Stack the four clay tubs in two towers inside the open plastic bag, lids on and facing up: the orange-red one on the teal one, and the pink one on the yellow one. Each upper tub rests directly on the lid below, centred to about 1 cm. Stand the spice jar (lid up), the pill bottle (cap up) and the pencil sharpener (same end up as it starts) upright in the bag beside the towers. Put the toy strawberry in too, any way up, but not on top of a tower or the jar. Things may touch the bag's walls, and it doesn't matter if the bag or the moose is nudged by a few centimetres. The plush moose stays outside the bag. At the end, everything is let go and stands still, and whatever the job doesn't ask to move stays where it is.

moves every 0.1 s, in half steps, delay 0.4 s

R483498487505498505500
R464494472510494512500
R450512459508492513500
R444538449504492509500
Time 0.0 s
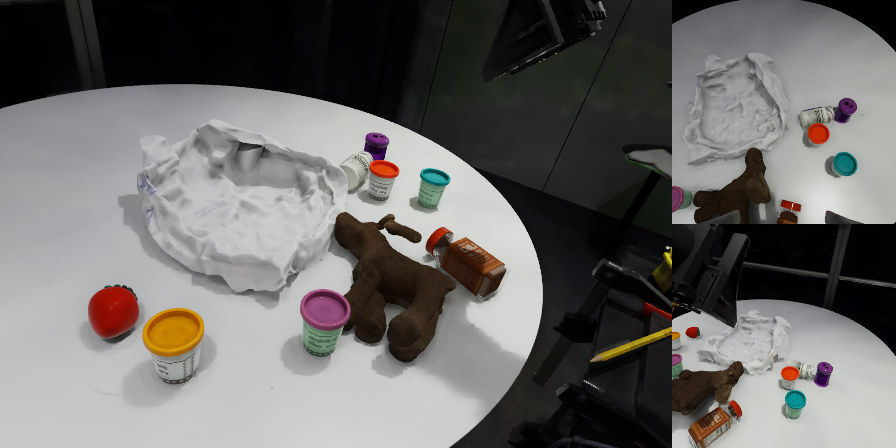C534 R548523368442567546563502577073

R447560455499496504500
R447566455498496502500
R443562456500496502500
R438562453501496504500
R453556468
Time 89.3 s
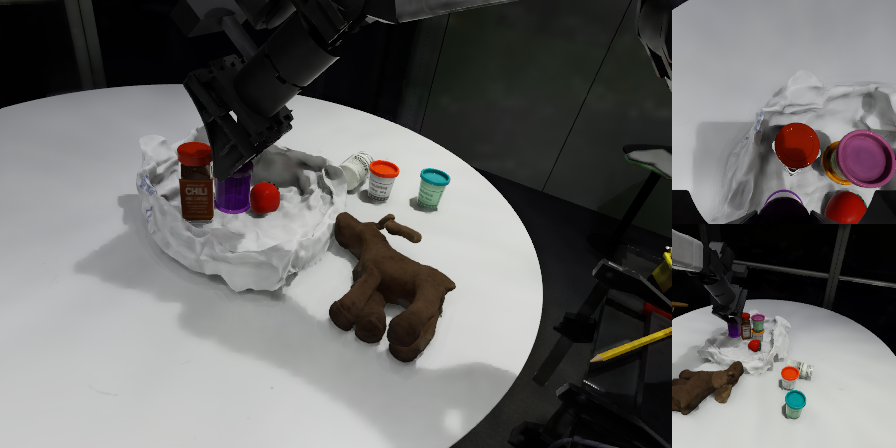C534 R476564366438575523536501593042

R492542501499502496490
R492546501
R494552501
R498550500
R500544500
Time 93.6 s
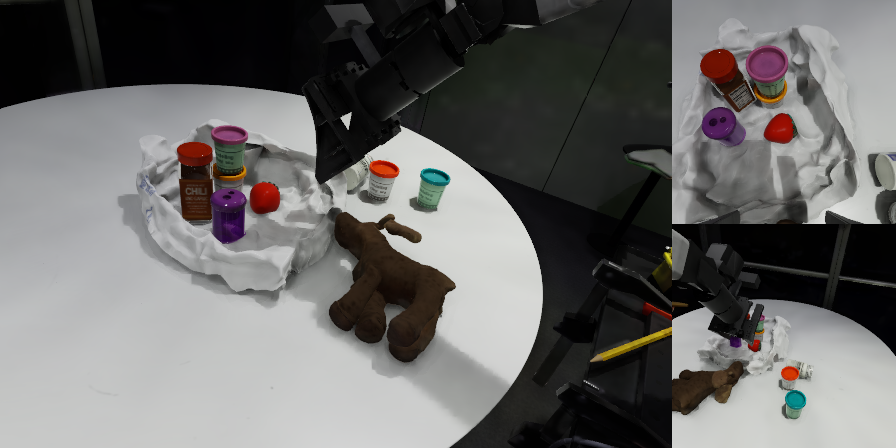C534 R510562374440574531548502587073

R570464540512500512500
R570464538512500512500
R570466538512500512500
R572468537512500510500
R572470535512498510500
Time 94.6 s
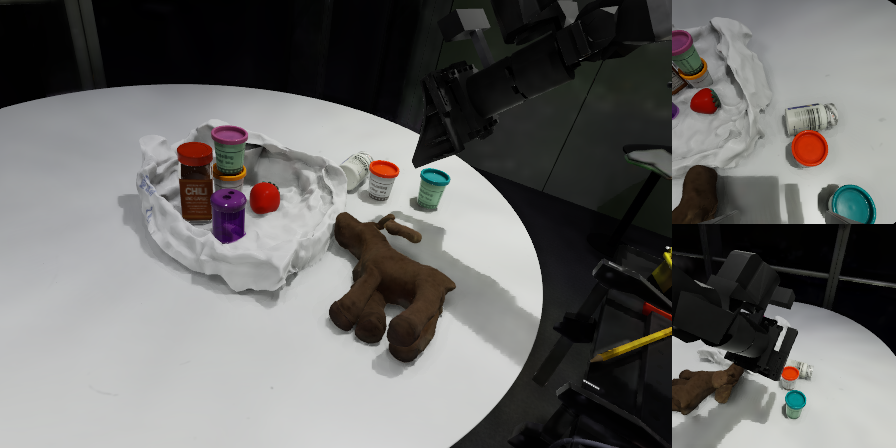C534 R543559389439567543559502580073

R545476522511494504500
R518494511509492502500
R500506508506492501500
R491516508504492499500
R492522510502494500500
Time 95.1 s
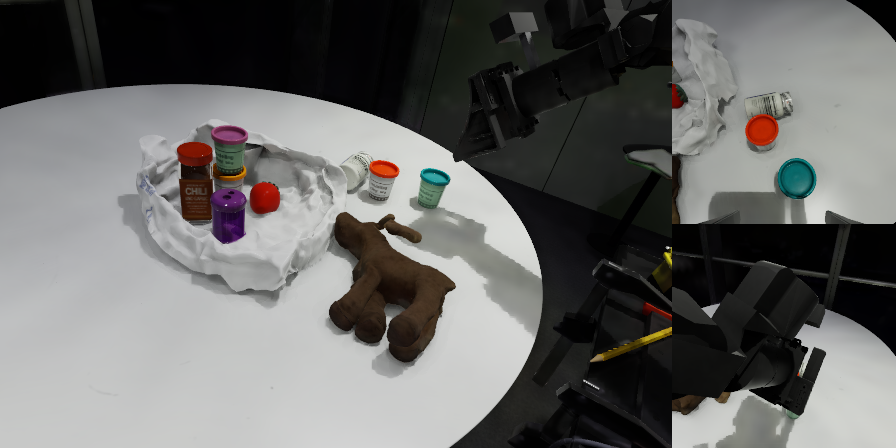C534 R559559396440564548564502577073

R494526509
R493522507500496498500
R495518507
R495516507
R496516509
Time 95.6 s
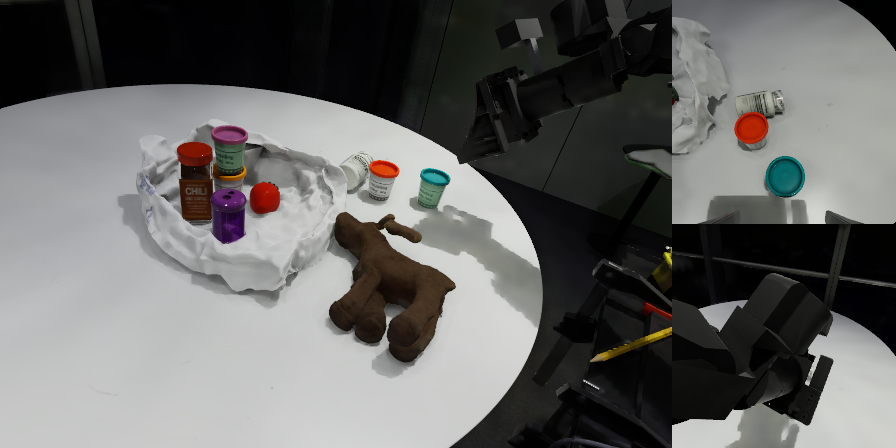C534 R561561399440563549564501577073

R495514507502496498500
R497510505
R498506502
R498502502
hold
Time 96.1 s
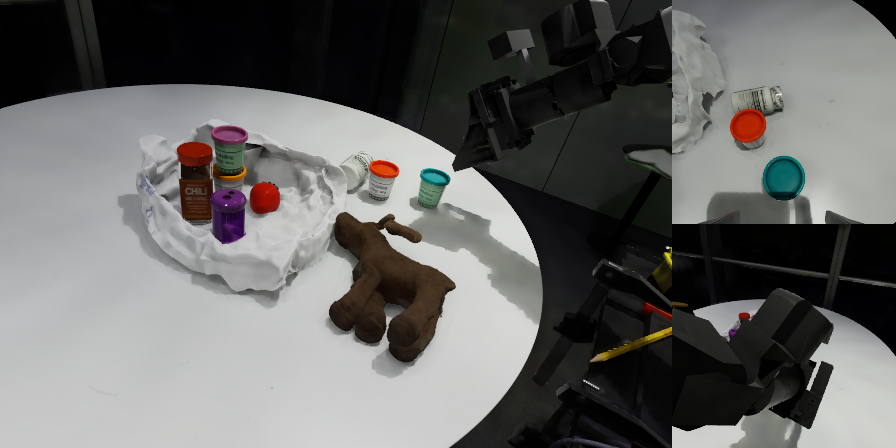C534 R560564400440564548564502577073

hold
hold
hold
R496498503
R496496503
R496496501
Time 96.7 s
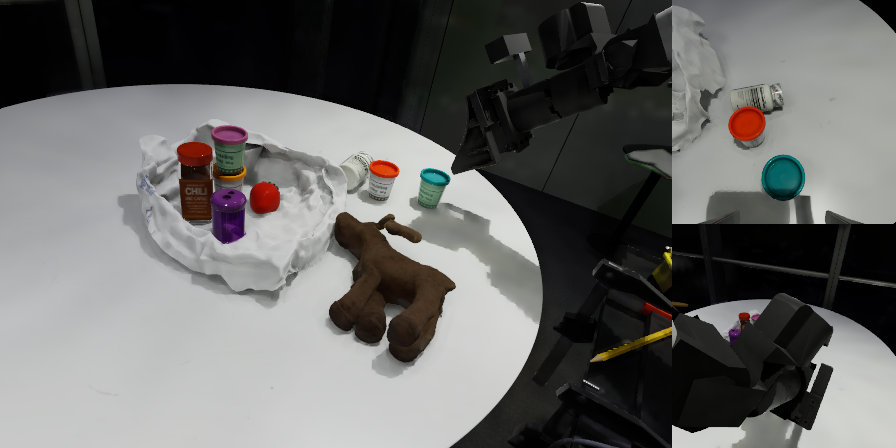C534 R560566400440565547563501578073

R496496503
R496496503
R496496503
R496496503
R498496502
R498496502
R498496502
R498496502
R498496502
R498496502
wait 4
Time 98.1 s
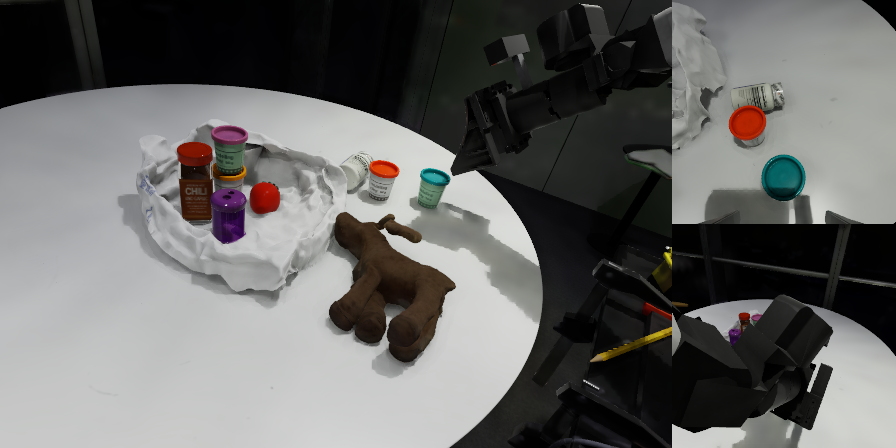C534 R560566400440565547562501578073

R479504518504502501500
R460508538508502500500
R452526546508502500500
R460536546506506501500
R478534535504508501500
R485530531504510501500
R485520529504510501500
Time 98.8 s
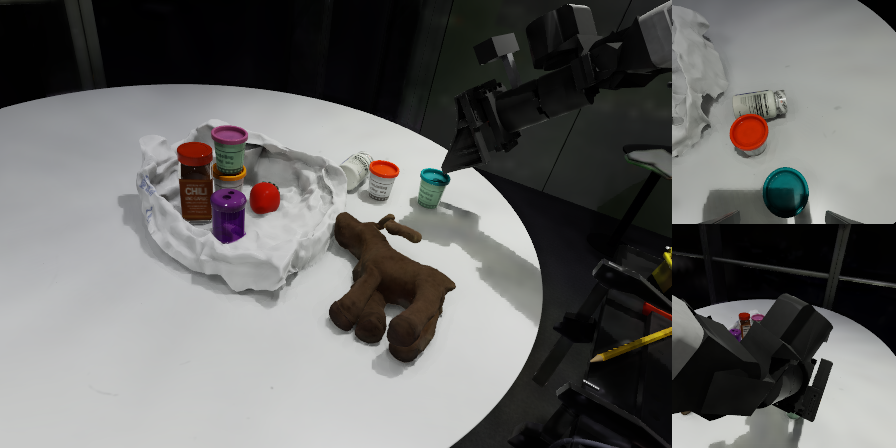C534 R555567402438564547560500580073

R485516527504508501500
R495514515502508500500
R507512505498508500500
R514514499496508499500
R517518495495506497500
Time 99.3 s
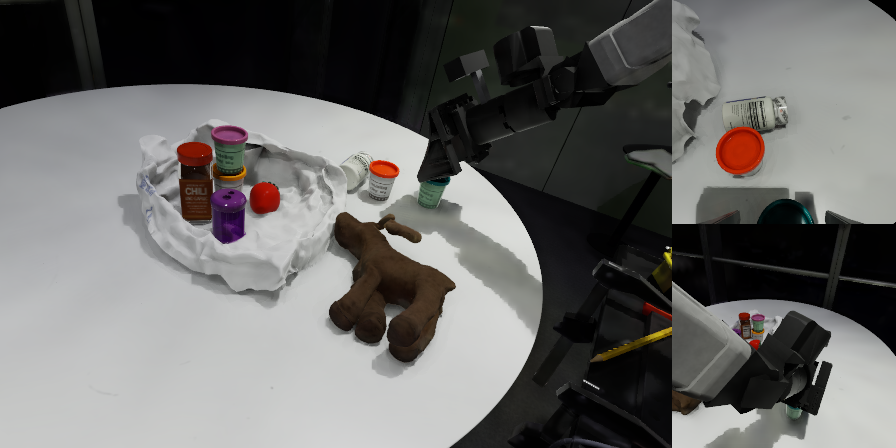C534 R550574407438563547560499580073

R521524490493506497500
R524528487491506498500
R524528485491506498500
R521528484491506496500
R521528482491506496500
R521528484491506498500
R522528486491506496500
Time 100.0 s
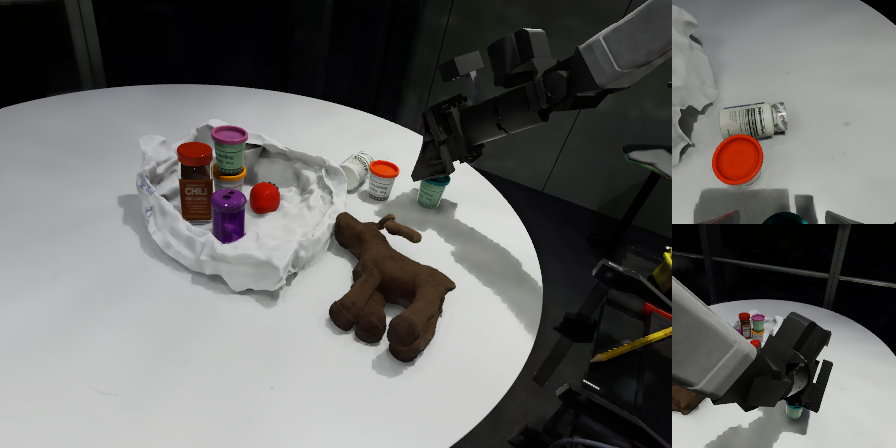C534 R548575409438562548560498580073

R522526486491506496500
R518522487491504498500
R515516491493504497500
R511512496
R506506499
R504504499
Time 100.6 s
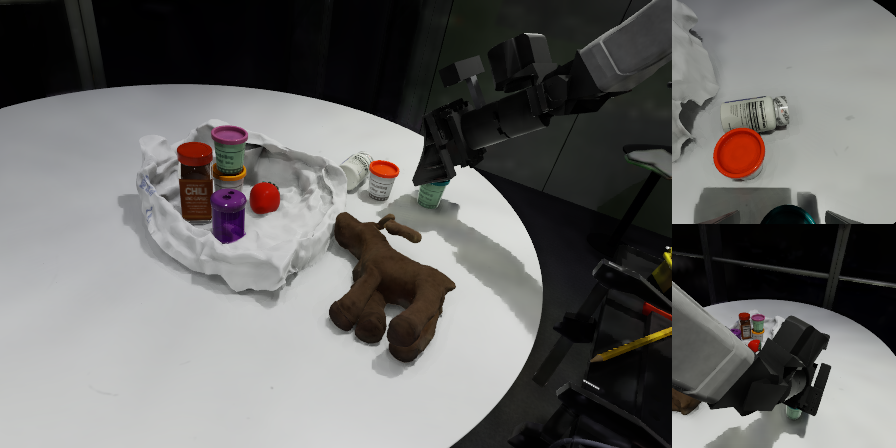C534 R549576407438563548560499580073

R504502499
R504502499
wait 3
R502502498500500498460
R500502498500500500460
R500500500500500500460
R500500500500500500460
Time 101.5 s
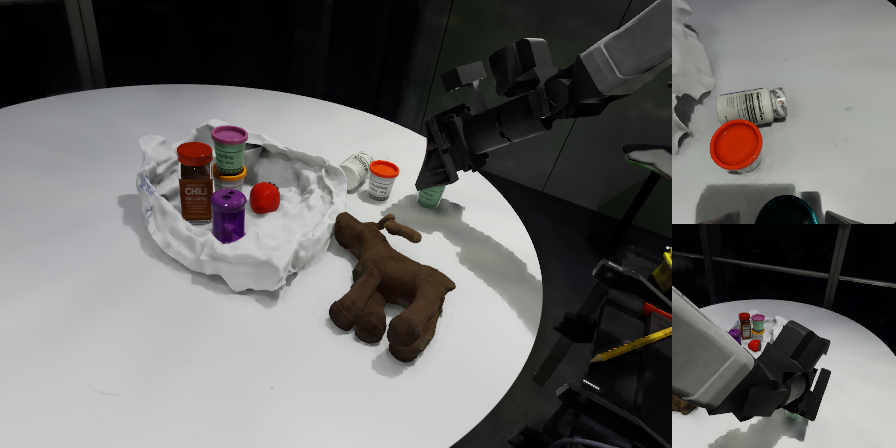C534 R550578406439564547562501579073

R500500500500500500460
R500500500500500500460
R503464493502498502490
R506426487505496505490
R508386486507494507490
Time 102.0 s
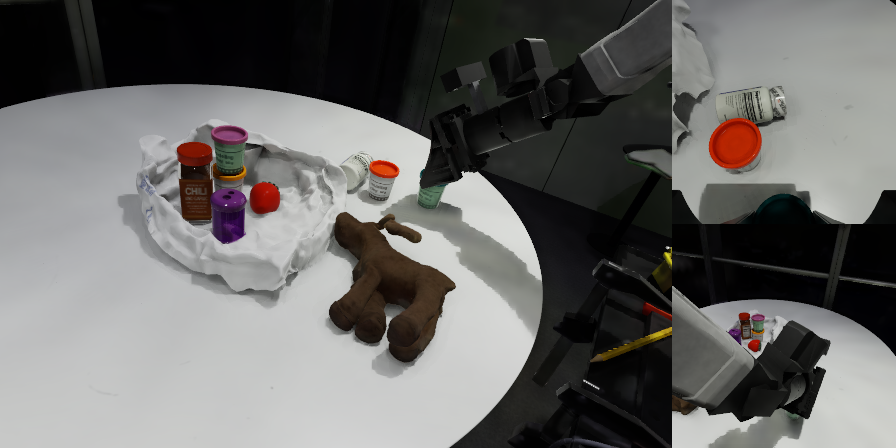C534 R551578406440564547562501578047

R505346493514492512490
R471350477516488511490
R441368458514484508490
R421404446509482506490
R413430437505484505490
R421442446505490505490
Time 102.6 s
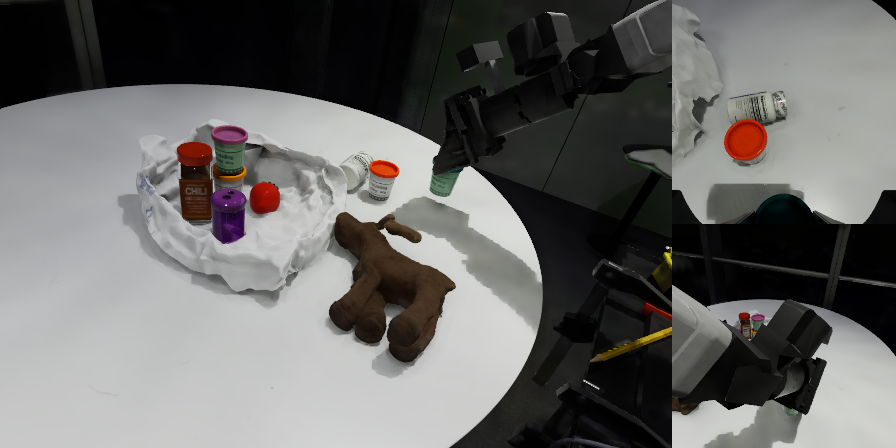C534 R554567404440565547563501578047

R426454455503494504490
R424460463503494504490
R423470468503496504490
R418472466503496506490
R419474460503496506490
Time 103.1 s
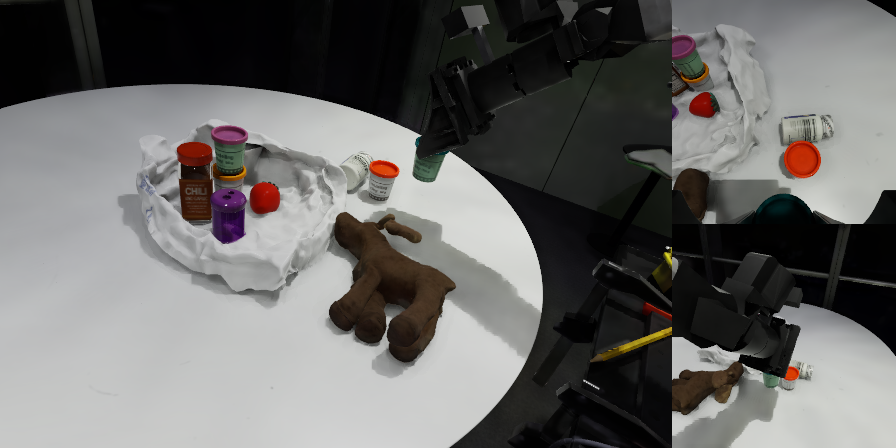C534 R541559391435565540553501585047

R417464459503494506490
R413454459506494509490
R409450460506494509490
R413454457504496509490
R414458455503496507490
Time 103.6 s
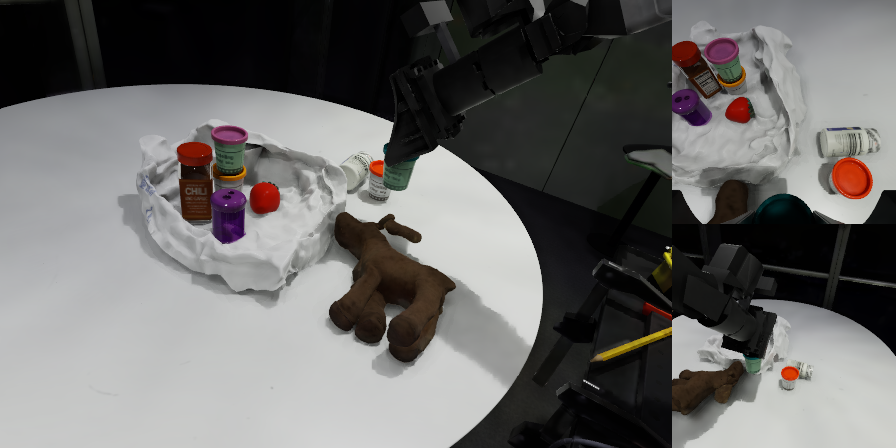C534 R528559382435567535548501588047

R416460455503496507490
R416458455503494507490
R414458455504494509490
R417456457502494510490
R424458461502496510490
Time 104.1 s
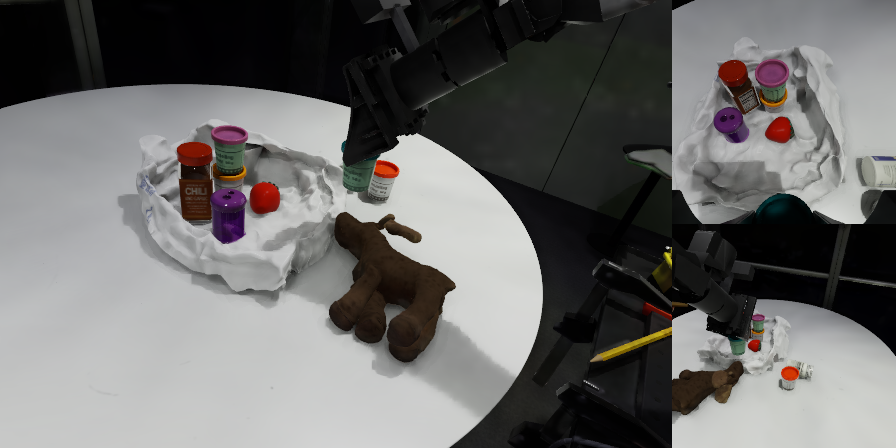C534 R512555372432566531542500591047

R437462469502496510490
R454480484501498508490
R468496494501500506490
R474504501
R474500501503500507490
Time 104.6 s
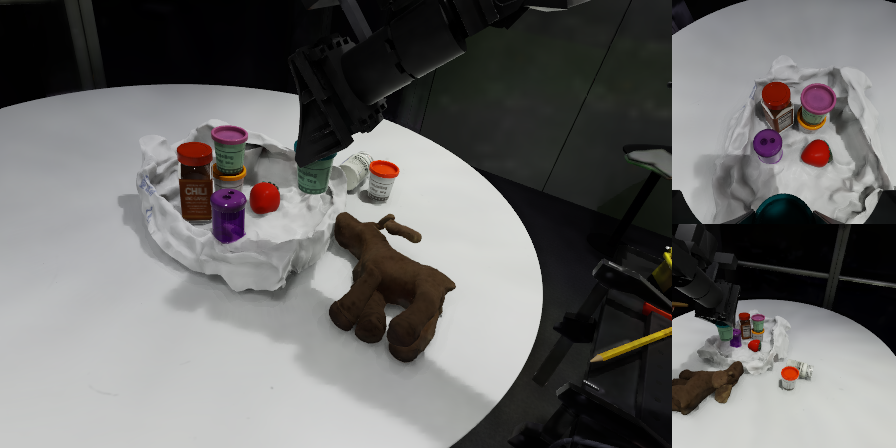C534 R499553362430566528537500593047

R471492499504498509490
R469488500504498511490
R467490500505498513490
R465490500505498513490
R465490500505496513490
